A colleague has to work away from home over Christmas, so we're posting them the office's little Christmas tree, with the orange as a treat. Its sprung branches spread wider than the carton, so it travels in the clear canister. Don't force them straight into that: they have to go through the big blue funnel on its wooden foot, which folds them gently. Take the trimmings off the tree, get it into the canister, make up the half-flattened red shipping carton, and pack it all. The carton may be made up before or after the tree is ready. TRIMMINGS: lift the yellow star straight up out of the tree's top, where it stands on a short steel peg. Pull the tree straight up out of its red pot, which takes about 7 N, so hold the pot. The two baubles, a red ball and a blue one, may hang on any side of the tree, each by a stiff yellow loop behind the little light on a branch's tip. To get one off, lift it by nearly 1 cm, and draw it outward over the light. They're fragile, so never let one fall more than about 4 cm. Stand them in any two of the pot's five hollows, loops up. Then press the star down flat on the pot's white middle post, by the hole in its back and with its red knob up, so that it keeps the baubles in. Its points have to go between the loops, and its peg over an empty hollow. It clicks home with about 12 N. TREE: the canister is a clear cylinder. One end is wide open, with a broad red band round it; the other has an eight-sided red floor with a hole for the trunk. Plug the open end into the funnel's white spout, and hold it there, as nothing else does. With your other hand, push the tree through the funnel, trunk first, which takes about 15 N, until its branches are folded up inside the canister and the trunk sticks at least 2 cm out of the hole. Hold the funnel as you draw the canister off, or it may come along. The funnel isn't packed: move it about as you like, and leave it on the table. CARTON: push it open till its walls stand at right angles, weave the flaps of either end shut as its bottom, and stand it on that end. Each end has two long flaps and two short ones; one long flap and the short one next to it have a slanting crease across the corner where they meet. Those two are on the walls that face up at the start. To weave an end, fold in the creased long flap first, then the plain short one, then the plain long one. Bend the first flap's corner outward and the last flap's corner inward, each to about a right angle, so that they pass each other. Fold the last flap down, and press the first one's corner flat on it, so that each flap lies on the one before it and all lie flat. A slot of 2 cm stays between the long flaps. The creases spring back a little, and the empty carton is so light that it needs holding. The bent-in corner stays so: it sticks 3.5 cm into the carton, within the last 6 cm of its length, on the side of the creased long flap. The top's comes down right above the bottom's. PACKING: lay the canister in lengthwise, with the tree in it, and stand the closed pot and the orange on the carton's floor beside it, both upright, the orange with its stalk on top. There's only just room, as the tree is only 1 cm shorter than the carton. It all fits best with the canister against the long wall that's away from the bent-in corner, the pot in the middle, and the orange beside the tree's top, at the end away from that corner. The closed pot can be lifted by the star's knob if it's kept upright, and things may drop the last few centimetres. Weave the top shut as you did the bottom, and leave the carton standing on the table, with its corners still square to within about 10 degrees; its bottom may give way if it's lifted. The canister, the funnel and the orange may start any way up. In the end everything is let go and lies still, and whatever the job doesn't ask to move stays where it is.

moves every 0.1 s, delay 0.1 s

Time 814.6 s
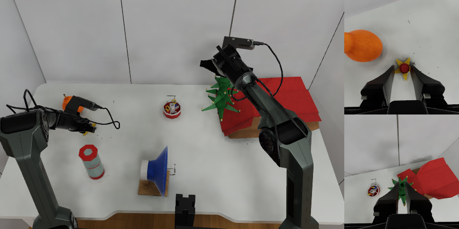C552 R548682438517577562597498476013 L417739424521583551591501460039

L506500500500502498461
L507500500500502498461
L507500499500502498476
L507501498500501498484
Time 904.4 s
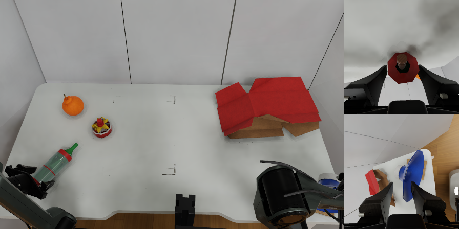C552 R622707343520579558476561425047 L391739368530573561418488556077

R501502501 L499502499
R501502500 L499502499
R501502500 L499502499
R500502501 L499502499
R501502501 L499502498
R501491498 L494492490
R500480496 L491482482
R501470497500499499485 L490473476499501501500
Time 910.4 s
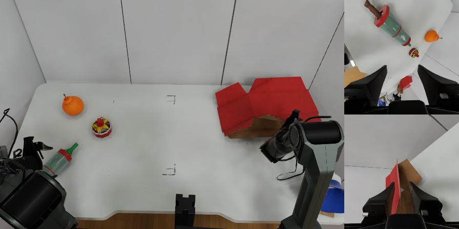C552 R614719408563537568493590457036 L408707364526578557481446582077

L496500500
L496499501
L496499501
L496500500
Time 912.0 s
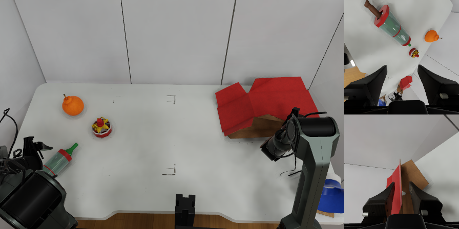C552 R618720413565531570500591459036 L408707364526578557481446582077

R508500507502501498500 L496499501
R508499507503501498500 L496500501
R507499505503500498500 L496499500
R505499503502500499465 L496499500
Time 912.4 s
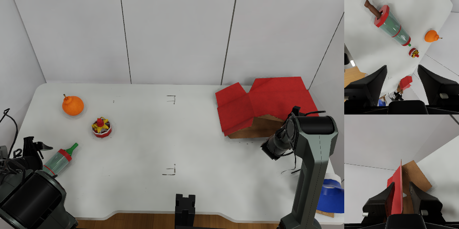C552 R620721415566528570502592461036 L408707364526578557481446582077

R504499501501500500464 L496499500
R503499501501501501480 L496499500
R502500500 L496500500
L496499501
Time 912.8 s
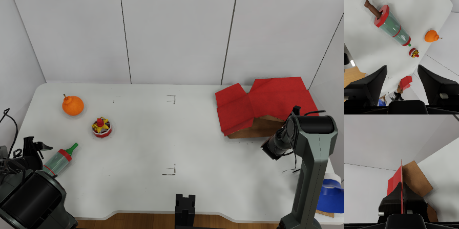C552 R620721416566527570503592462003 L408707364526578557481446582077

L496499501
L496499500
L496500500
L496499500
L496499500
L496500500
L496500501
L496499501
L496499500
L496499500
L496500500
L496500500
L496499500
L496499501
R493499497500493500498 L508503505501506507460
R485499494500487500498 L520507510504512512460
R480499494500483500498 L528510513506516515460
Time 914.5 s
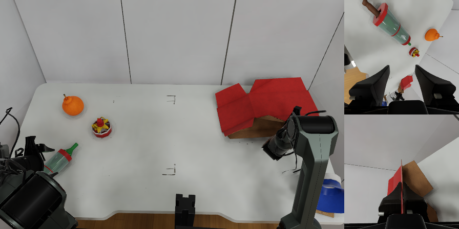C552 R620721415564527572503592462003 L411707364527578556486446583054

R477497497500480499498 L529511514507517516460
R476496501501480499498 L527509515508517516469
R476496503501480499498 L527508515508517516487
R474496505501480499498 L527508514508517515500
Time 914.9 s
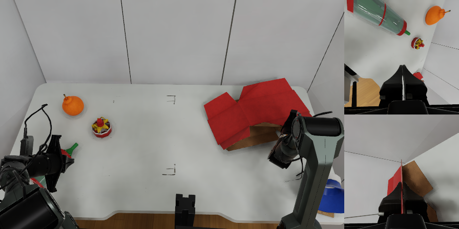C552 R614722415548528583510592463003 L423711368528578556512440579000

R474496506501480499498 L528507513509517515500
R473496507501480499498 L528506512509517515500
R472496509501480499498 L528505511509517515500
R471496510501480499498 L528505511509517515500
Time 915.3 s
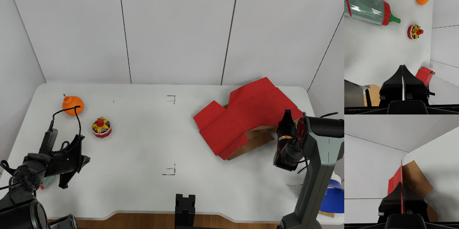C552 R607721418530528591517592466003 L434714371529577556538437567000

R470497511500479499498 L529505510509517515500
R469497514500479499498 L529505509509517515500
R469497515500480499498 L529506508509516516500
R468498516500480499498 L529506506509516516500
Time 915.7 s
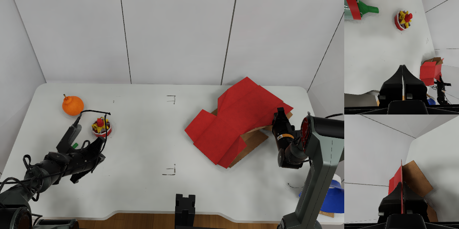C552 R599721421512527595523593470003 L444715373531576558558437552000

R467500516500480499498 L529505506509516516500
R467501517500480500498 L529504505509516516500
R466501516499480500498 L530503505509516516500
R465501516499480499498 L532501506511515516500
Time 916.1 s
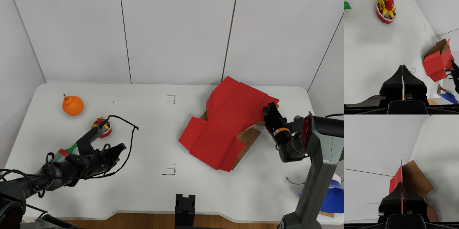C552 R588720428489526596529593478003 L457717373531576557579446530000

R464502516499480499498 L533498507512515516500
R463502517500480499498 L534497507512515516500
R462502516500480499498 L535496506513515516500
R461502515499480499498 L536496504513514516500
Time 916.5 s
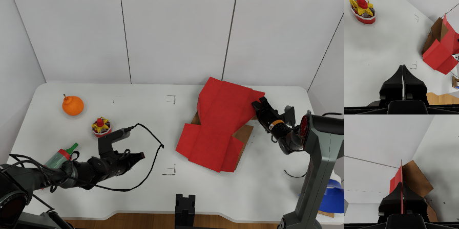C552 R578720434469526592533593485003 L469718372530575559591458508000

R459501515499480499498 L537496502513514516500
R458501515499480499498 L537495501513514516500
R458501514500480499498 L538496499514514516500
R459501513500480499498 L538496497514513516500
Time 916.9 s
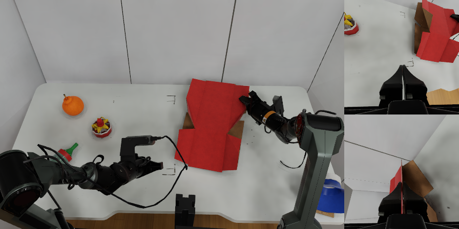C552 R568720440453526584535593491003 L480719371528574562596473489000

R460502512499480499498 L538496497514513516500
R471502506499486498498 L526495500511508511500
R475502504499488498498 L523496500510507509500
R478502505500489499498 L523496500510506509500
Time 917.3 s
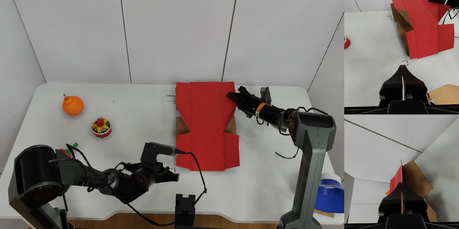C552 R556720445436526572536593499003 L492719368527570566595492470000

R478501506500489499498 L524496499510506509500
R481501503500490499498 L519496500508505507500
R486499500501493499498 L515496501507504505500
R490499498501496500498 L514496502507503505500
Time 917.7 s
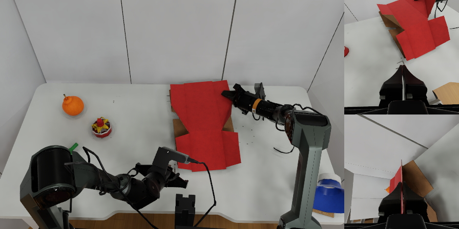C552 R551721447430527566537593501003 L498720367526568568593502463000

R493499497 L513496502506502504500
R493499497 L512496502506502504500
R493499498 L511496502506502503500
R493499498 L511496502506502503500
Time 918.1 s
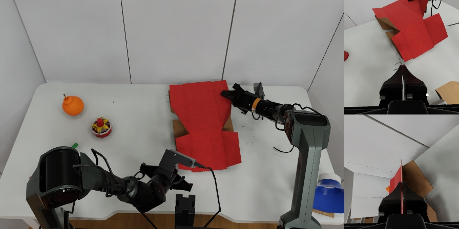C552 R551721447429527565537593502003 L502720366526567570591508459000

R493499498 L511496502506502503500
R493499498 L508495503505501502500
R494499498 L505495504504500501500
R495499498 L503495504503499500500
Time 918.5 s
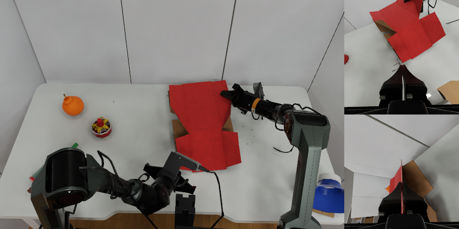C552 R550721447429527565537593502003 L504720365526566571589512456000

R497499499 L503495504503499500500
R498499499 L503495504503499500500
R498499499 L503495504503499500500
R498499499 L503495504503499500500
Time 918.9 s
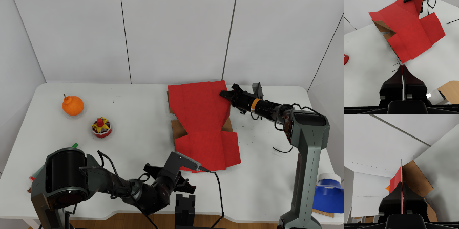C552 R549721447428527564537593502003 L504720365526566571589512456000

R498499499 L503495504503499500500
R499499499 L503495504503499500500
L503495504503499500500
L503495504503499500500
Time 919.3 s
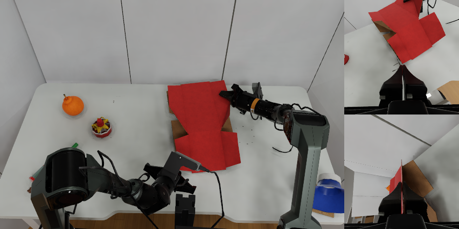C552 R549721447428527564536593502003 L504720365525566571589512456000

L503495504503499500500
L503495504503499499500
L517500504505495495500
L531505504507491491500
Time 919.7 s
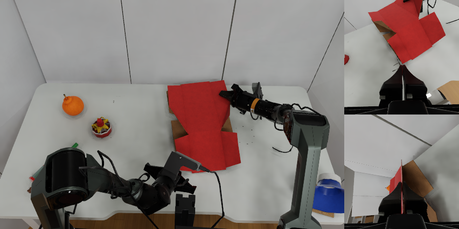C552 R549720447428526564536593502003 L505720365525566571589512457000

L534505504507490490500
L537505504508489488500
L539505505509487487500
L535504505508488488500
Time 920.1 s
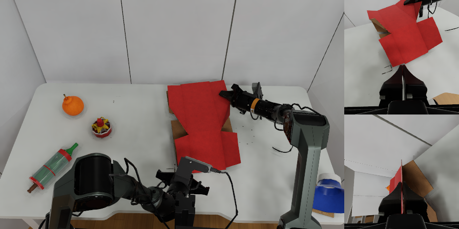C552 R549720447428526564536593503003 L515725366523560576594506467000

L534506509508488488500
L534509513508487487500
L525507512506489490500
L520508517506490491500
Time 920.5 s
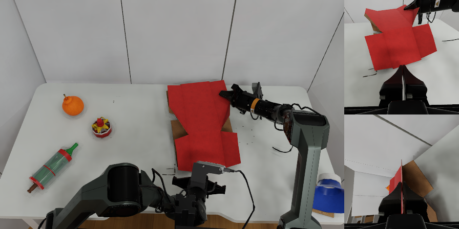C552 R549720447428526564537593503003 L525729367520554582597497478000

L519510524506490491500
L519512528506491491500
L516511530506491492500
L511506525506494494500
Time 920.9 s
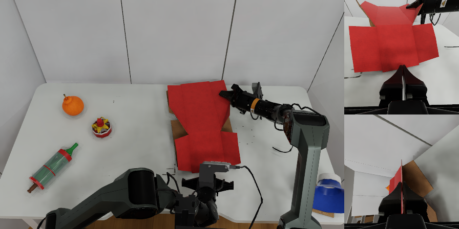C552 R549720447428526564537593503003 L532735372517550585599489487000

L507502519506496496500
L504499515505498497500
L503499514504499498500
R500495496 L502496510504499498500
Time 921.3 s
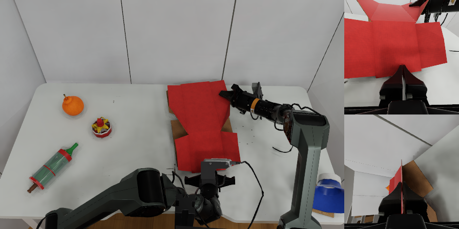C552 R549720447428526564537593503003 L534740378514548587599486491000

R501490491 L503494506504500498500
R501486487 L502494504503500499500
R501486485 L502495503503499499500
R500487483497500502498 L501495503503499499500
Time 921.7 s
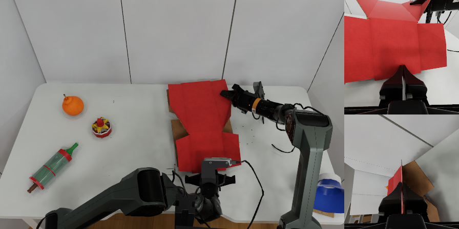C552 R549717444428526565539592505003 L535739379515547587598485491000

R500487483497500502498 L501494503503499499500
R500488481497500502498 L501495502503499499500
R499489480497500503498 L500495502
R499490480497499503498 L500495501
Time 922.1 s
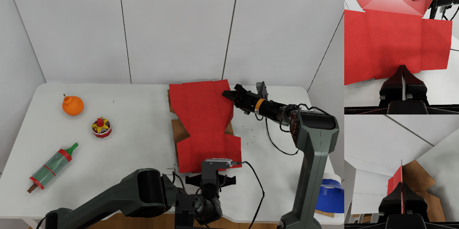C552 R550713440429527565539592505003 L535739378515546587598485490000

R498491479498499503498 L500494501
R498492478498499503498 L499494500
R498492477498499503498 L499494500
R498494477497499503498 L499493499
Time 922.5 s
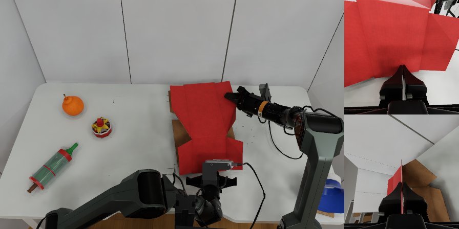C552 R551709434429527565539592505003 L536738377516546587598485490000

R498495477497499503498 L498493499502498499500
R498496476497499502498 L498493499502498499500
R498497476498499502498 L498493499503498500500
R498499477498499503498 L497494499503498500500
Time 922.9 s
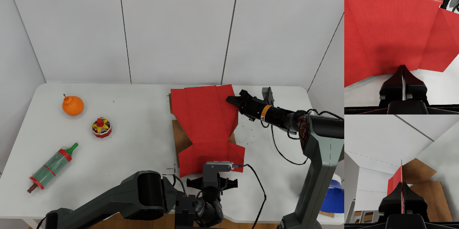C552 R552707427429527565539592504003 L537738375516547587598485490000

R498500480498499503498 L497494500503498500500
R498501483498499502498 L497494501503498500500
R498501488498499502498 L496493503503498500500
R498502489498499502498 L496493503504498500500
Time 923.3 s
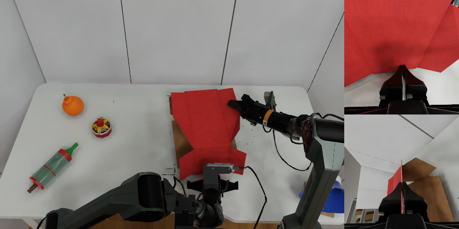C552 R552705422429526565538592505003 L537739373517548586598484490000

R498503489498499502498 L496493503504498500500
R498503488497499502498 L496493503504498500500
R498503487497499501498 L496493503504498500500
R498503488 L496493503504497500500
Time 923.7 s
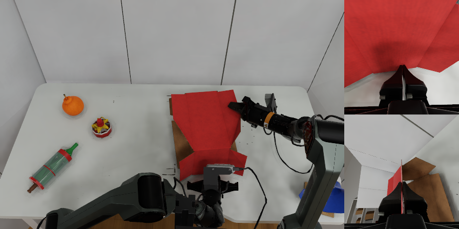C552 R552705420429526565538592505003 L537739373517548586598485489000

R498503491 L496493503503497500500
R498503494 L496493504503498500500
R498502495 L497493505504498499500
R498502496 L497492506504498499500
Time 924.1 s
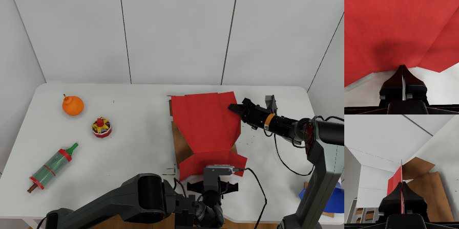C552 R552706418429527565538592504003 L537739372516548586598485490000

R498501496 L497492506504498500500
R498501497 L497492506504498500500
R498502497 L497492506504498500500
R498502497 L497492506504498499500
R498501497 L497492506504498499500
R498501497 L497493505504498500500
R498502497 L497493505504498500500
R499502497 L497493505504498500500
R499501497 L497493505503498500500
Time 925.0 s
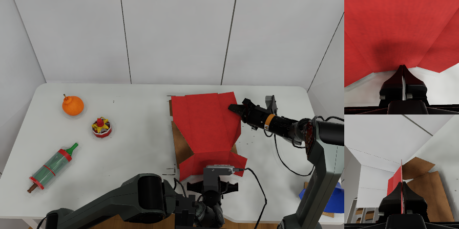C552 R552706418429527565538592504003 L537739372516548587598485490000

R498501497 L498493505503498500500
R498501497 L498494504503499499500
R498501497 L499495504
R499501498 L499495504
R499501498 L499495504
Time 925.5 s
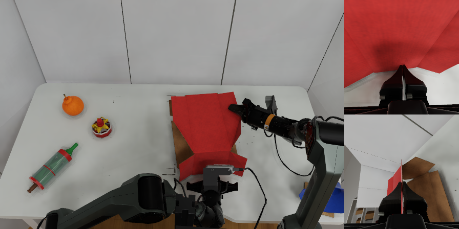C552 R552706417429527565538592504003 L536738372516547587598485491000

R499501498 L499495504
R498501498 L499495504
R498501498 L499496503
R499501498 L499498502
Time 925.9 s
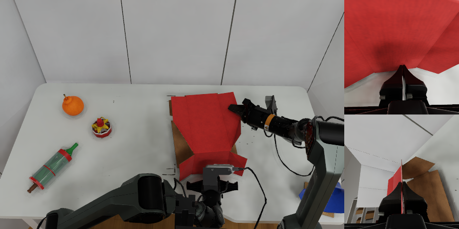C552 R552706417428527565538592504003 L536737373515545588598485491000

R499501498 L499499502
R499501498
R499501498
R499501498
R499501498
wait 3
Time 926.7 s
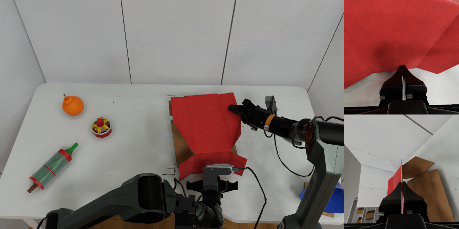C552 R552706417428527564538592504003 L536737373516545588598484491000

hold
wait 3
R500500497
R501500493
R501500494
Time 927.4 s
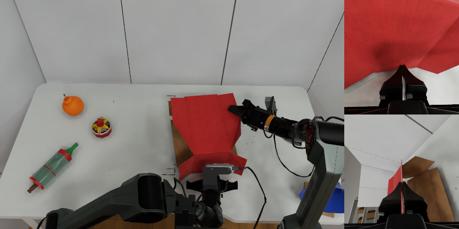C552 R552706416428527564537593503003 L536737373515545588598485491000

R501499497
L499494487
L496488474
R500498503 L494477475499506502500
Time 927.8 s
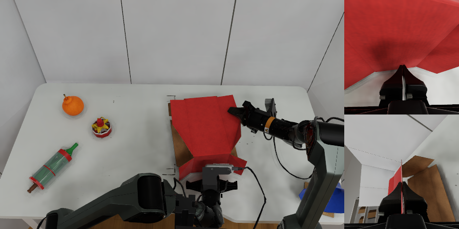C552 R551706415427527563536593502003 L535736373515544589598485491000

R501498507 L494469480499513503500
R501498510 L492469484498519504500
R502498513 L493471485497523505500
R503499512 L489477483497525507500
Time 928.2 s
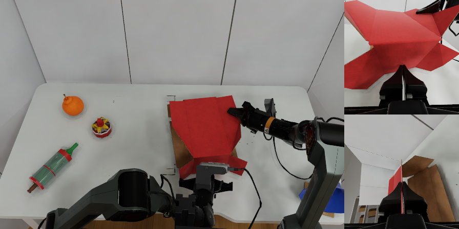C552 R551706414427527562537593503003 L530725369523544587597487481000

R503500511 L485480482497525508500
R502500509 L480486478496524509500
R502500508 L479491475496523509500
R502500508 L487497479496517506500
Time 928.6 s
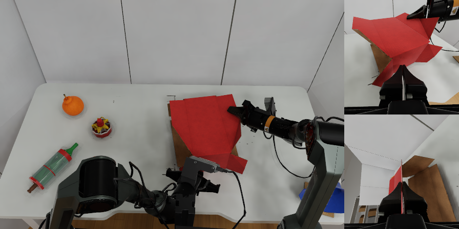C552 R551706415427527562536593503003 L522716365539548579591494459000

R502500508 L489501480497515506500
R502500508 L489503481497513505500
R502500508 L488503481497513505500
R502500508 L490503483497511505500
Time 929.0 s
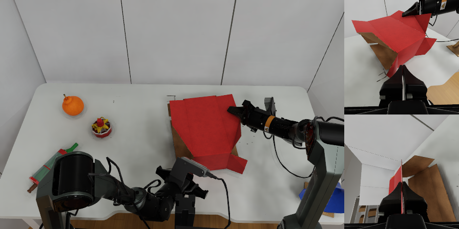C552 R551706415427527562536593503003 L516715361547551572585498447000

R502500507 L493504484497509504500
R502501505 L497504490497507503500
R502501504 L499504495498506503500
R502500503 L501504499498505502500
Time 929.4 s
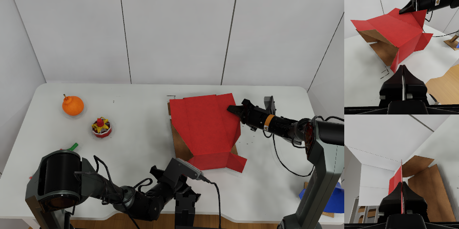C552 R551706416427527563537593503003 L513714360550553569581500441000

R502500503 L501505499498504502500
R502500503 L501505499497504502500
R502500502 L502505497497504502500
R502500502 L503505494497503501500
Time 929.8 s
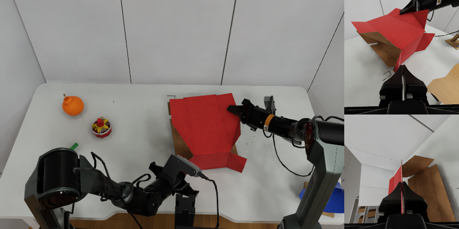C552 R551706417427527563537593503003 L512714362550553568580501440000

R502500502 L504504492497503501500
R502500502 L504504491497503501500
R502500502 L503505492497503501500
R502500502 L503504492498503501500
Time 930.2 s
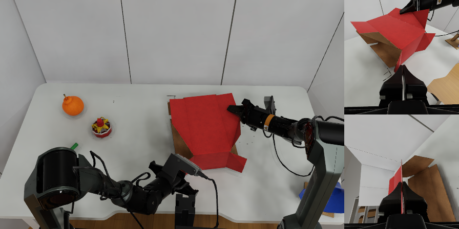C552 R551706417427527563537593503003 L512714363550554568580501440000

R501500502 L503504492498503501500
L504504492497502501500
L504504492497502501500
L504504492497502501500
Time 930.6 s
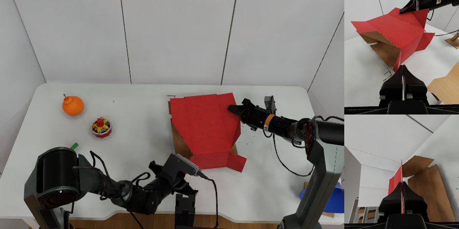C552 R551706417428527563537593502003 L512714363550554567580501439000

L504504492497502500500
L504504492497502500500
L504504492497502501500
L504504492497502501500
R500502500 L500504496498502501500
R500503500 L497505500498502501500
R500503500 L494505503497502501500
L493505504497503500500
L494504503497503500500
L494504502497503500500
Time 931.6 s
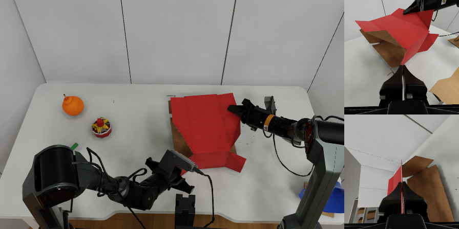C552 R552707417428527564537593502003 L509715366550554568580502440000

L496506504497502501500
L498507505497502501500
L502509505497502501500
L504512505497502501500
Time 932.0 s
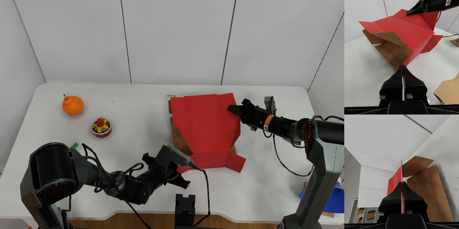C552 R552707418428527564537593502003 L506714370551553568580501439000

L507515504497502501500
L510515504497502501500
L503500492
L494487481499501500500
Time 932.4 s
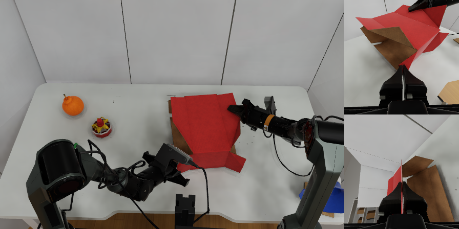C552 R552707418428527564537593503003 L506718373551554567579501439000

L493488481
L498486491503501498500
L504485500505500496500
L507481505507500494500
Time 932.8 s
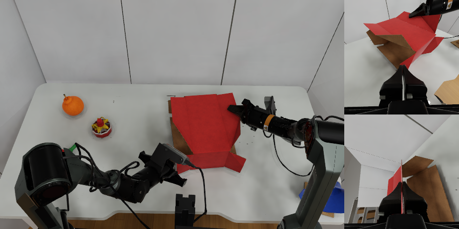C552 R552707417428527564537593503003 L504712371551551569580501440000

L508480505507500494500
L507487502505501496500
L507488501504501496500
L508489500503501496500
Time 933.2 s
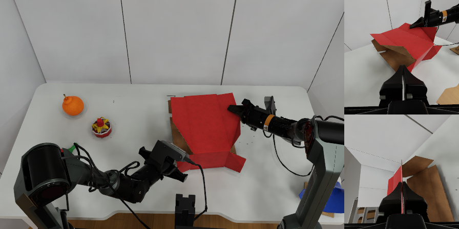C552 R552707417428527564537593503003 L505707374552543574581502441000

L507489500503501496500
L507490500503501496500
L507489500503501496500
L507490500502501496500
